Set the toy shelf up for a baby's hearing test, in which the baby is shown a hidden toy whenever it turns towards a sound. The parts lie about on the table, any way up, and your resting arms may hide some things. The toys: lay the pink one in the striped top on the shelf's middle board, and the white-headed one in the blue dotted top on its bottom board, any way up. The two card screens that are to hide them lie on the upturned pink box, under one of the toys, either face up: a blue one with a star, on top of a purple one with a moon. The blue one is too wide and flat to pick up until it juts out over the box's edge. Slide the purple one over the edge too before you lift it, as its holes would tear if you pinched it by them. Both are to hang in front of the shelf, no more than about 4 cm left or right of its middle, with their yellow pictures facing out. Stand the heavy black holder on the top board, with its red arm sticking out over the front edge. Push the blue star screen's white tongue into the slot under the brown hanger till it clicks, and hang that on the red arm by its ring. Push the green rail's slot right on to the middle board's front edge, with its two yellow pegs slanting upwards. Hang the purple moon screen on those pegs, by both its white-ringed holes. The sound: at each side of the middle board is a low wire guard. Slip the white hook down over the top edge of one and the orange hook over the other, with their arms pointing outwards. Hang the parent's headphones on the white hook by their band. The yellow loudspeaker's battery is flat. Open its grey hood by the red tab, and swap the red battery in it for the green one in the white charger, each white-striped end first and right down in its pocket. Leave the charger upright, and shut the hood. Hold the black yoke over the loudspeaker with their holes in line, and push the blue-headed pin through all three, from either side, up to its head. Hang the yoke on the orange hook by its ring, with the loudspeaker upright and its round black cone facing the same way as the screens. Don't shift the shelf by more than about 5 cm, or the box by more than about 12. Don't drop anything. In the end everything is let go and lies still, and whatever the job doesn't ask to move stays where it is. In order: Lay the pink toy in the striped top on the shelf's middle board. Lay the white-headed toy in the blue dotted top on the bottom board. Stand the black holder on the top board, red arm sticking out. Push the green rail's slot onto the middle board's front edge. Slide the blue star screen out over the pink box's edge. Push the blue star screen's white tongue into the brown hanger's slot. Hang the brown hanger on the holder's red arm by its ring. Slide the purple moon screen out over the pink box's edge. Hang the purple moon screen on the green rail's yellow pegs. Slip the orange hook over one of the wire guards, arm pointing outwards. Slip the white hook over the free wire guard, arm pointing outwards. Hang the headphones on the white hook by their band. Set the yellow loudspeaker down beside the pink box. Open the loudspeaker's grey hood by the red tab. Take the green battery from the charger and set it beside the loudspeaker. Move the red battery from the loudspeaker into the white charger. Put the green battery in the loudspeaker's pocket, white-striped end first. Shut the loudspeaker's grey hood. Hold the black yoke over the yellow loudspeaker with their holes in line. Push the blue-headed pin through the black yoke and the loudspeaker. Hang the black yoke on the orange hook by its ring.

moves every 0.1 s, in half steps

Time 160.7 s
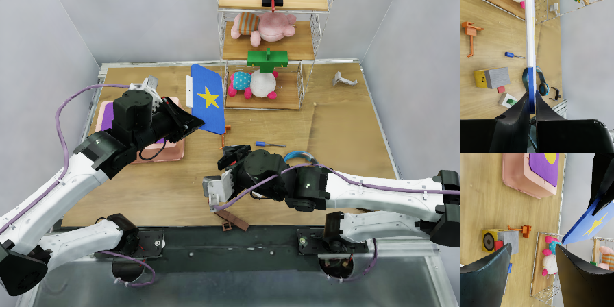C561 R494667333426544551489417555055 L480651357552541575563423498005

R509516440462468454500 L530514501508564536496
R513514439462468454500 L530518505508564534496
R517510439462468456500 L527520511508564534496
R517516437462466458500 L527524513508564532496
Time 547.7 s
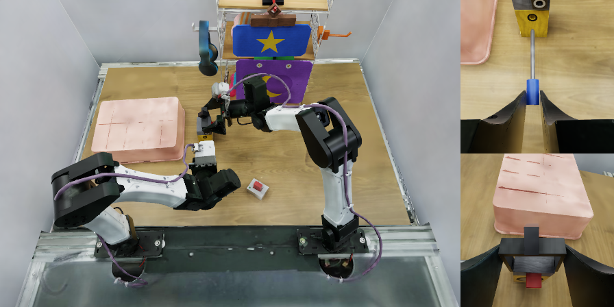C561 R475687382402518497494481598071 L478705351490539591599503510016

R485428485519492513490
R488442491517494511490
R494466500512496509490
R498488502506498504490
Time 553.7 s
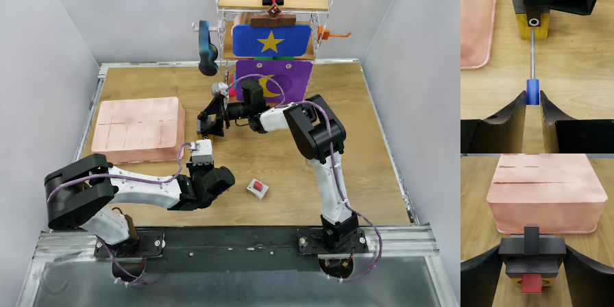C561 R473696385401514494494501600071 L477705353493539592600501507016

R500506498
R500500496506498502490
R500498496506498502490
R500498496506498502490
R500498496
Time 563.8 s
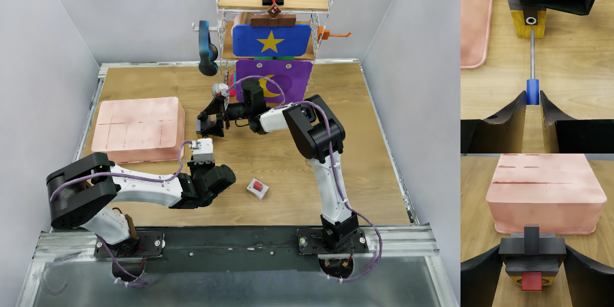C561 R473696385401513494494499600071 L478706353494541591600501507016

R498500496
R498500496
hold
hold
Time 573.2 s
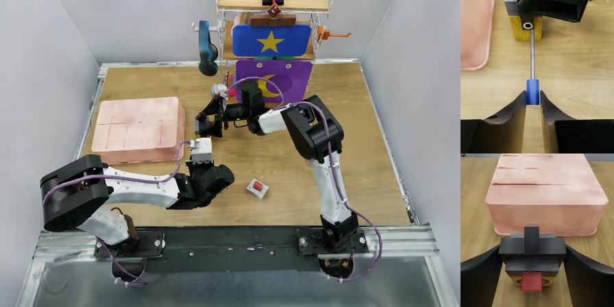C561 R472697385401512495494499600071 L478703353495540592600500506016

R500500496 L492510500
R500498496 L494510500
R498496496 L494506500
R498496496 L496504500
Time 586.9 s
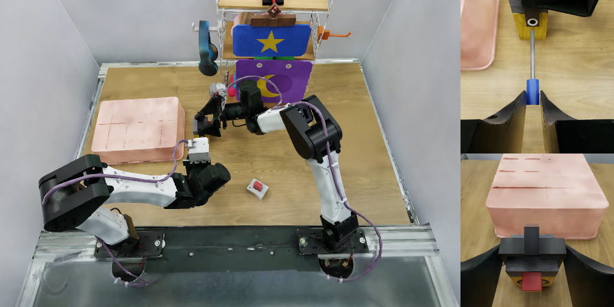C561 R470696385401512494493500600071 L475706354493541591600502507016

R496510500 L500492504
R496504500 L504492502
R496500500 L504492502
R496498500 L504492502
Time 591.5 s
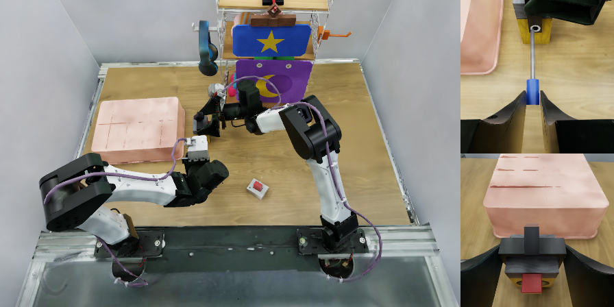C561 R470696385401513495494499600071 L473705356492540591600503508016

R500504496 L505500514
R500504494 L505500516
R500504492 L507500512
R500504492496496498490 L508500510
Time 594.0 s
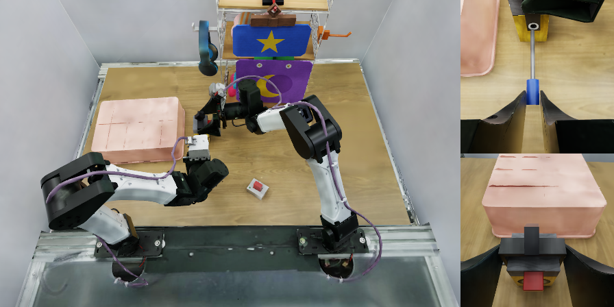C561 R470696385401512494494499600071 L474706356493541591600502506016

R498502498 L501492474
R498504502 L499492474
R500504506 L497490476
R501504512504506498490 L497488482
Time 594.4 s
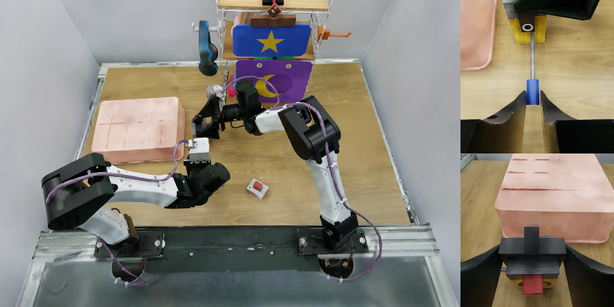C561 R469696381401512488488502599071 L475707354494542591600502506016

R509504528506512498490 L495486486
R511504531508514498490 L492486490
R511504531508514498490 L492486490
R511504531508512498490 L492486490
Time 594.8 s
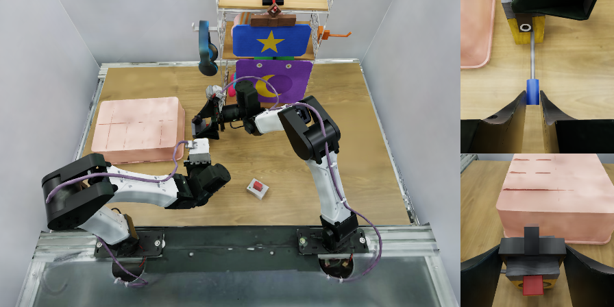C561 R468696381401512488488502599071 L475707354494542591600501506016

R511504529506512498490 L492486490
R509504526506512498490 L490486492504498504490
R505502522506510498490 L492486494
R505502520506508498490 L494486498
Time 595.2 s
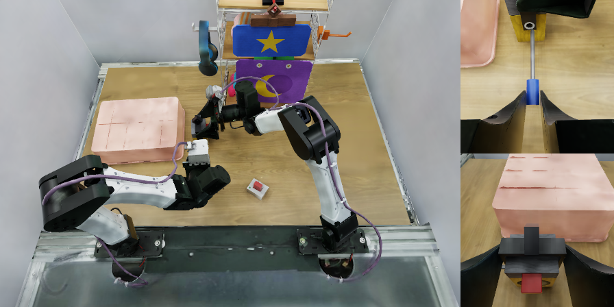C561 R469697382401513491491502600071 L474706353493540591600502507016

R505498516506506500490 L498492502
R504494510506504502490 L502506498
R504492508 L504512496
R502492504 L504512496496504502490
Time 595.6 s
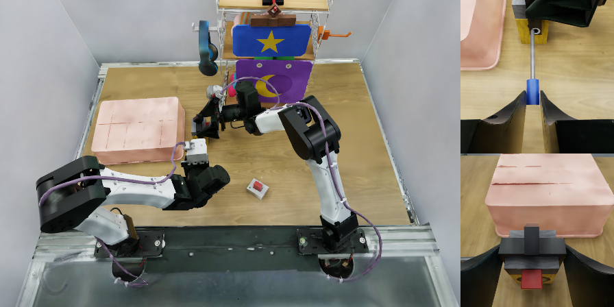C561 R469698384401514494494501600071 L473704353491538592600501509016

R500492500 L506512496
R498490500 L506510496
R498492498 L506510496
R498492498 L504508498
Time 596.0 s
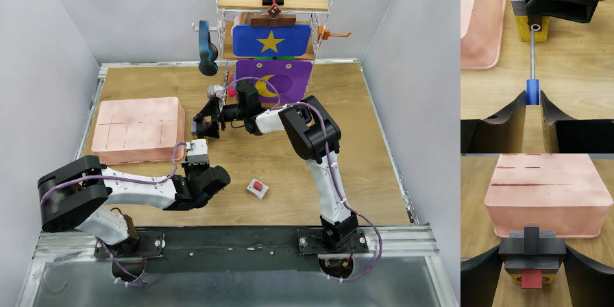C561 R469697384401514494494499600071 L474705353491539592600502509016

R498494498 L504504498
R498496498 L504504498
R498496498
R498498498
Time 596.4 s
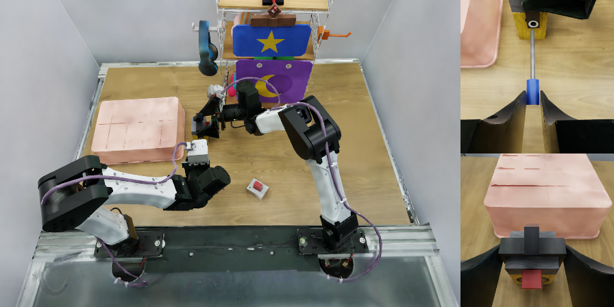C561 R469697384401513494494499600071 L474705352492540591600502508016

R498498498
R498498498
R498498498
hold
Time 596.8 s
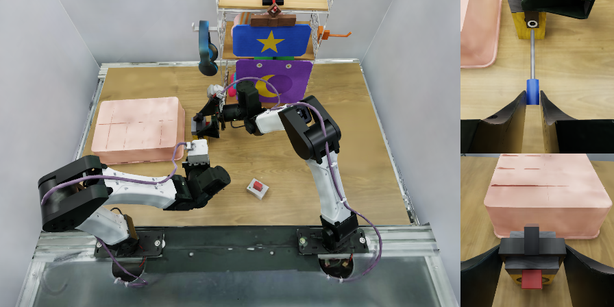C561 R469697384401513494494499600071 L474705352492540591600502507016

hold
hold
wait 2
R496496496 L496500504
R496494496 L494500508
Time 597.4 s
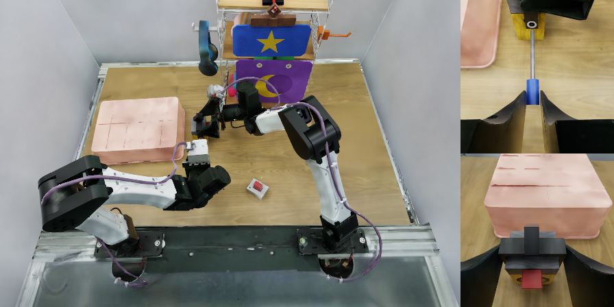C561 R469697384401513494494499600071 L474705353493540592600501507016

R492492496500496502490 L492500510
R492492496 L494502510
R492492496 L490502510
R492492498 L488504507
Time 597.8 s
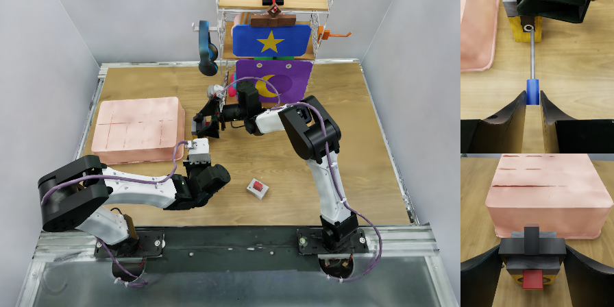C561 R469697384401513494493500600071 L475705353494539592600501506016

R494492500 L488506503
R494492502 L488506501
R496494502 L488506501
R496496502 L488506503
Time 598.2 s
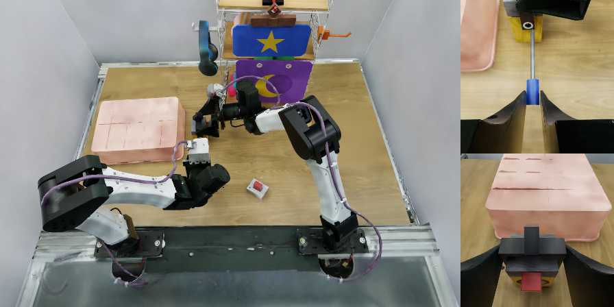C561 R469696384401512493493499600071 L475705354494539592600502506016

L490504504
L494500502
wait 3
L500496500
L500494502
L500492504
L498490504
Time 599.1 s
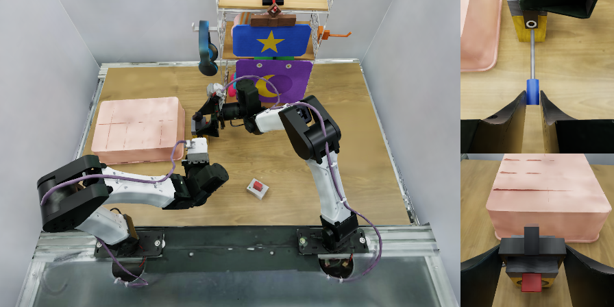C561 R469696384401512493493499600071 L474705354493540591600502507016

L498490504
L500492502
L500496502
R500504500
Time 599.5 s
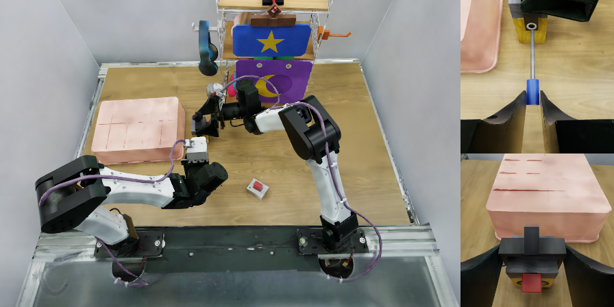C561 R469695384401512493492499600071 L474705354493540592600501507016

hold
hold
hold
hold
R502504500
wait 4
L502496504
L502496506
L502494510
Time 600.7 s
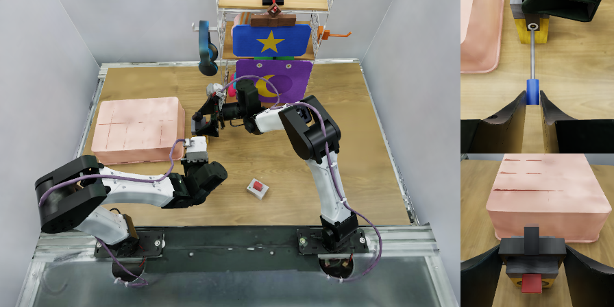C561 R468696384401512493493499600071 L473705355493540591600503507016

L504494510
L506492508
L510492506
L510492506
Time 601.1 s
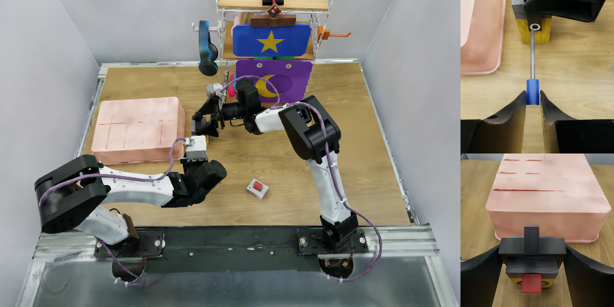C561 R468696384401512493493499600071 L472705355492541591600504507016

L510492506502500494490
L510492506502498494490
L510490506502498494490
L510490506502498494490
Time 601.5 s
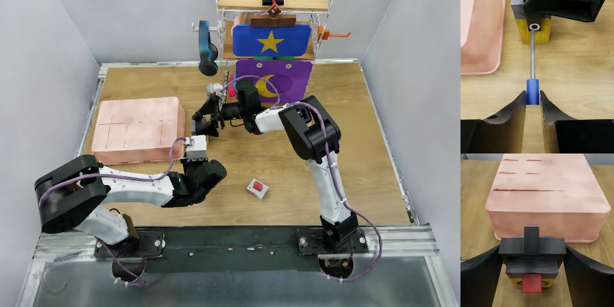C561 R468696385401512493493498600071 L473705355492541591600504507016

L510492504
R500504498 L506494504
hold
hold
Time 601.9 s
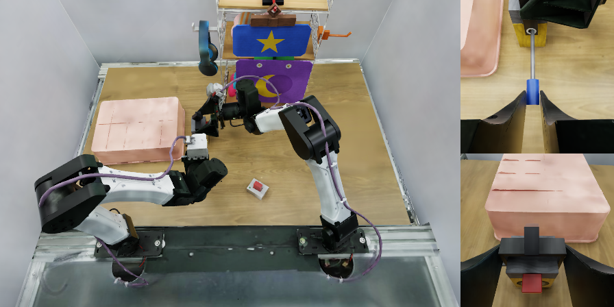C561 R468695385401512493493498600071 L474704356493540591600502507016

hold
hold
hold
hold
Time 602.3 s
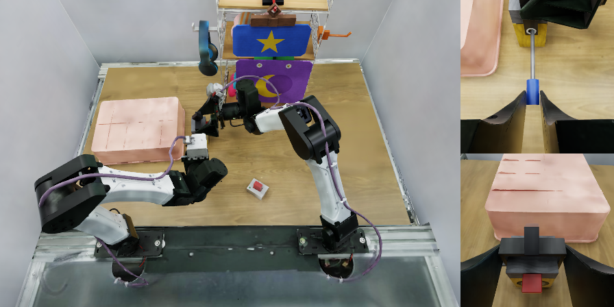C561 R468695385401512493493498600071 L474704356493540591600501507016

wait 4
R502506496 L496506498
R500510496498500498490 L496508498498502502490
R500508496 L496508498
R500508496 L494508498
R500508496 L496508498
R500510496 L496508498
R500508496 L496508498
R500508496 L496508498
R500508496 L496508496
R500508496 L496508496
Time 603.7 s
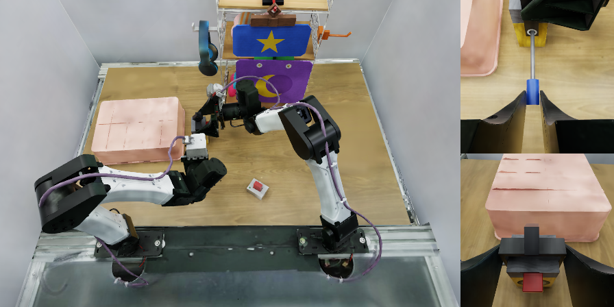C561 R469696384401512493493499600071 L473704356493540591600500507016

R500506498 L496506496
L496504498
L496504498
L498502498
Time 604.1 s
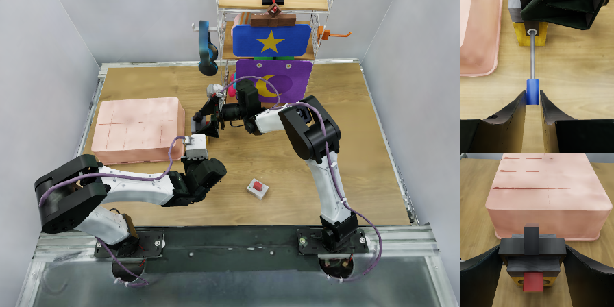C561 R469696384401513493493499600071 L473704356494541591600501507016

hold
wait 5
L498502502
L498502506
L498502510
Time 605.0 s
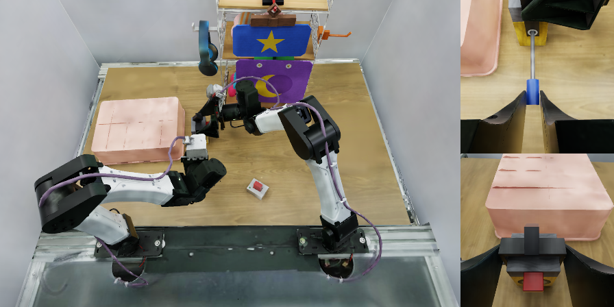C561 R469697384401513493493499600071 L473705356493541591600502506016

L497502514
L499500516
L499500518
L501498514
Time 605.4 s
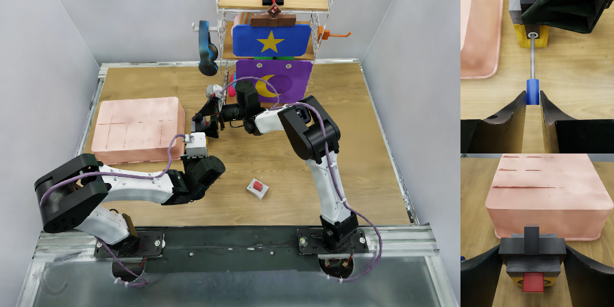C561 R468697384401513493493499600071 L473705357493541591600502506016

L501500512
L502500510
L502500510
L502500510
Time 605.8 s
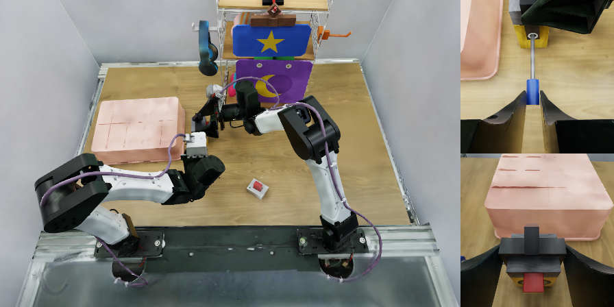C561 R468697384401513494494499600071 L473705358494541591600503506016

L502500510
L502500508
L502500506
R500498496
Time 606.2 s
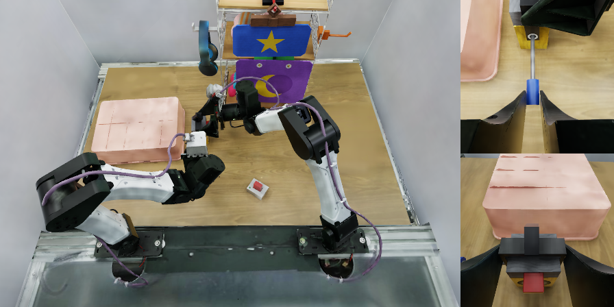C561 R469697385401513495494499600071 L473705359493541591600502506016

R500498494
R500498494
R500498494
R500498494
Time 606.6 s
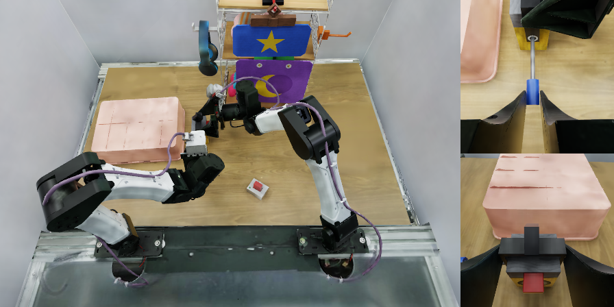C561 R469697385401513494494499600071 L473705359493541591600501507016

R500498494
R500498496 L500500496
R500498496 L498500496
R500498496 L498500496
L498500506
L497500516
L497500526
L498500534502500500490
L498500538
